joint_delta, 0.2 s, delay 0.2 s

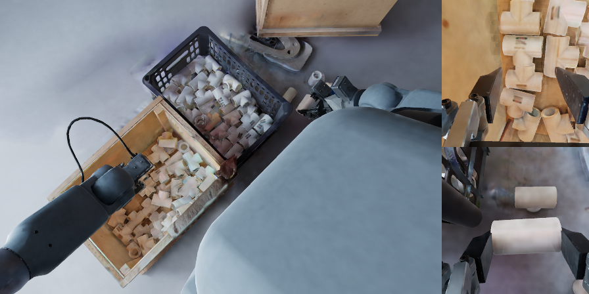R joints -121 45 39 100 38 -13 -7, 188 -424 98, 50 9 -86, 17 -99 -1, 60. L joints -15 -57 102 -97 -49 38 0, 395 123 122, 21 -10 -97, -98 1 -21, 52. Camera 108 38 1188, 15 -15 -98, -70 -71 0

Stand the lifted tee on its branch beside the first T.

R566526446440487507507460 L483452551520444501459501
